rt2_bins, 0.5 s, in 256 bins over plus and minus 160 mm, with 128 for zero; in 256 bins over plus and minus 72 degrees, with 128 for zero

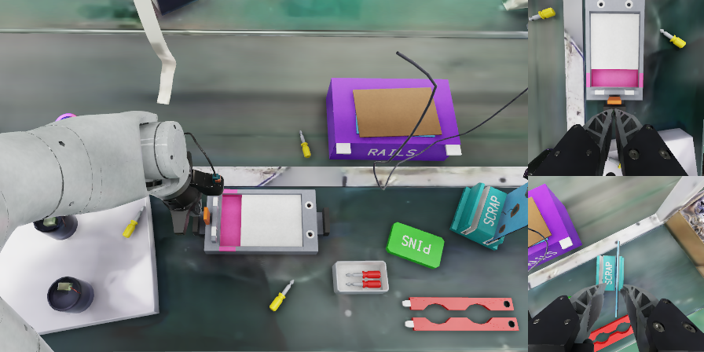R 332 -493 189, 22 -11 -97, -46 -89 -1, 28. L 336 126 114, 0 -14 -99, -100 -1 0, 0. Camera 96 -2 859, 38 0 -92, 1 -100 1

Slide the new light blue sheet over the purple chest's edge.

0 203 179 173 127 126 140 92 128 128 128 128 128 128 255
